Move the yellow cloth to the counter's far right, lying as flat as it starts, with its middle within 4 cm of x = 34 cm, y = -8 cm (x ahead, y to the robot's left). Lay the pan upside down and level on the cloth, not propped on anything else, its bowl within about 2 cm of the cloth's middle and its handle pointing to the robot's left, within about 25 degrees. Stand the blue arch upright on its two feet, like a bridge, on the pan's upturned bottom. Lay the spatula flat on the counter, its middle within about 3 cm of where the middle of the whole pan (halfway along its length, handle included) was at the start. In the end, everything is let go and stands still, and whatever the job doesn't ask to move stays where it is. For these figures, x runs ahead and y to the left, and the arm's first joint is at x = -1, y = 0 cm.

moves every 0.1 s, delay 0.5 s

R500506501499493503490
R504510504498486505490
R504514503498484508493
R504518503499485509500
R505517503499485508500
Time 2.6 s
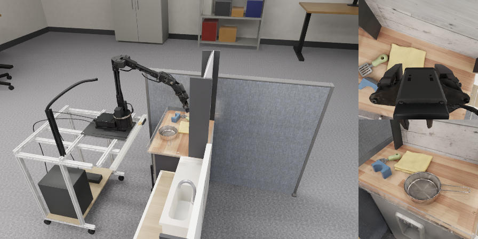C533 R509669538543590494491511599051

R505516503499485508500
R505516503499485508500
R504516503498484508500
R504516504498485508500
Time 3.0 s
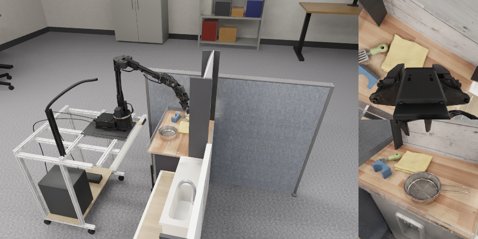C533 R508673539537593497469515594044

R505516504498485508500
R504517504499484508500
R503518504498483509500
R503517504497483508500
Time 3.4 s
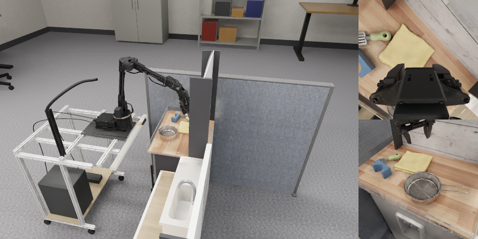C533 R509679539524597501443513581044

R503516504498485507500
R503511505499490505500
R503509506499493504500
R503509506500494503500
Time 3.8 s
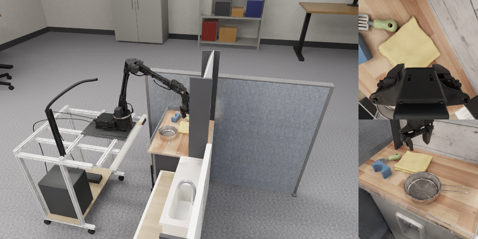C533 R509685539512599502425508566044

R503509506500495502500
R503510506500495502500
R503509506500494502500
R503510506500494503500
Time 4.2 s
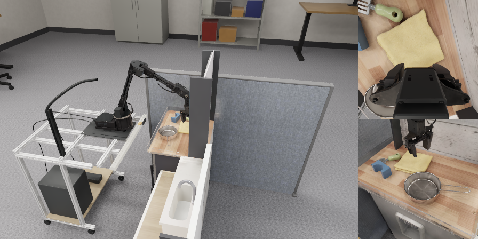C533 R510690538504600500416504554044

R503507506500497502500
R502503506
R502501505
R503501505
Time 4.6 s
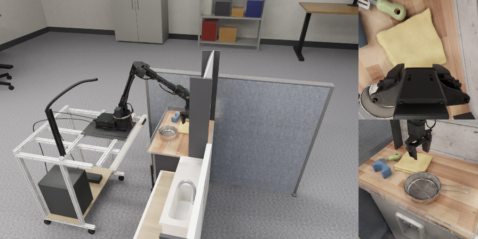C533 R510693538501600499412501548044

R503501505
R502501505
R502501505
R503501505
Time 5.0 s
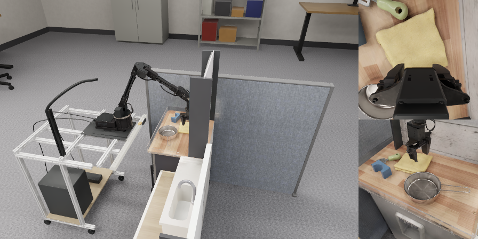C533 R510694538500600499411500546044

R503501505
R502501505
R502501505
R503501505
R503501505
R503500505
R502506504500494500500
R501512503500489500500
R501515503501488500500
R502516502501488500500
R502516502501489500500
R501516501501489499500
R501511487501494500500
R501505473
R501504475
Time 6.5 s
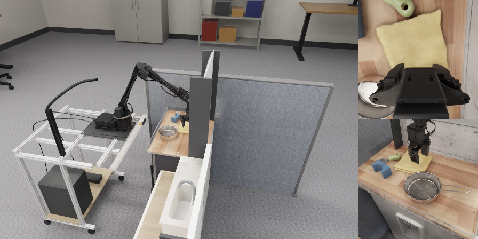C533 R510697538500600499405500530044

R500505470501502501500
R501505467
R500506473501502502500
R498505471501503502500
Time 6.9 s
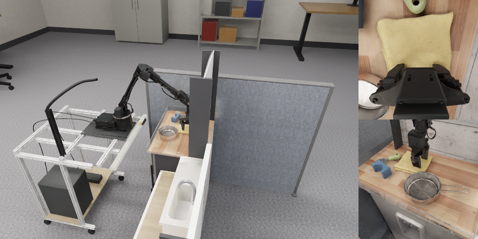C533 R510700535500600499402500518044

R498504468
R498505473
R495505471
R493505468
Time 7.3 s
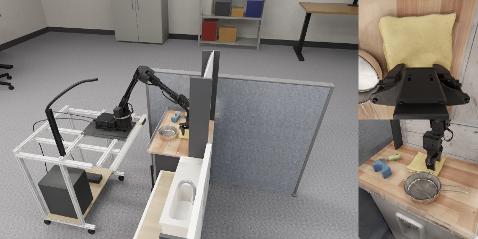C533 R510700524500600499402501519044

R495505476
R493505475
R493504472
R494505480
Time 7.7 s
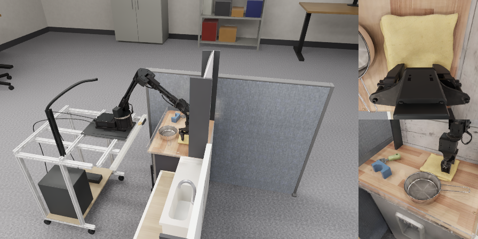C533 R509700513500600499402500519044

R499492491501502500500
R504479499500501499500
R507471501500501497500
R510466502500501495500
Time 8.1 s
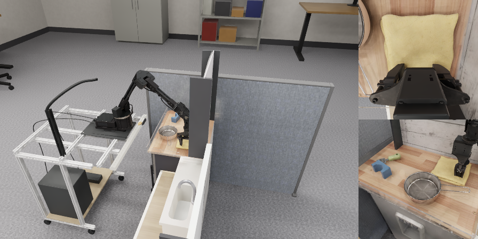C533 R506700502499600499402499518044

R509476502499500496500
R506490501
R504498502
R505498503
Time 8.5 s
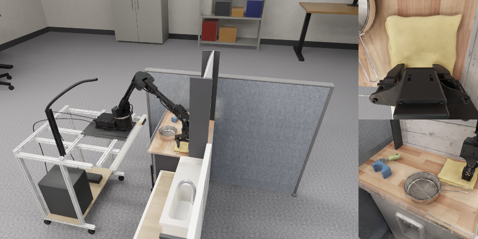C533 R504697499496600500402496520044

R505499503
R504498503
R504498503
R504499503
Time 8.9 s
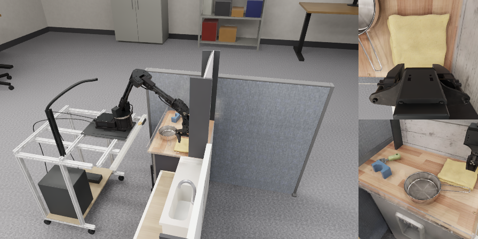C533 R505691499499600499402499521044

R504499503
R505498503
R505498503
R504498503
R504498502
R505499503
R491492504501495499491
R477486506501490500491
R478484505500491499494
R479489503500493498500
R480494504500493497500
R482496503500494497500
R486496502500495497500
R493497501499497497500
R496501500499498497500
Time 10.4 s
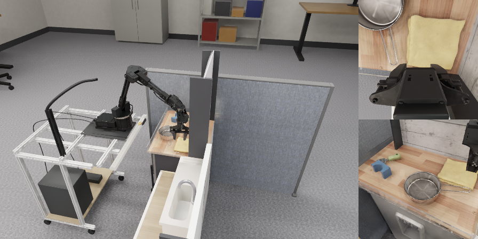C533 R496687501497600500400497506038

R499505501500497497500
R499506500500497498500
R500505500500497498500
R500505500500498498500
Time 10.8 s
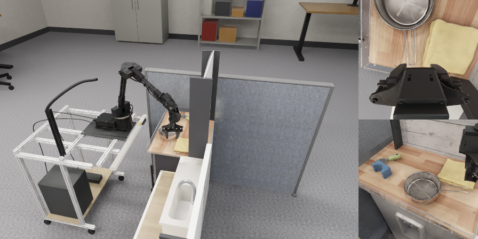C533 R489686502498600499400498498038

R500505500500498498500
R501505499500498498500
R502503500
R503501500
